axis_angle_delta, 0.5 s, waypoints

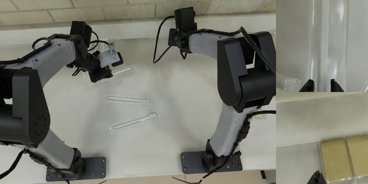R 502 -184 61, 67 -11 -74, -16 -99 0, 0. L 336 115 70, 10 -41 -90, -95 -31 3, 17. Camera -12 7 702, 39 0 -92, -5 -100 -2

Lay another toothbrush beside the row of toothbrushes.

right position: -6.1 -4.4 0.0; rotation: 0.02 0.08 -1.00 19.4; gripper: 6.2
left position: 3.2 3.7 2.6; rotation: 0.05 -0.08 1.00 19.6; gripper: 0.0
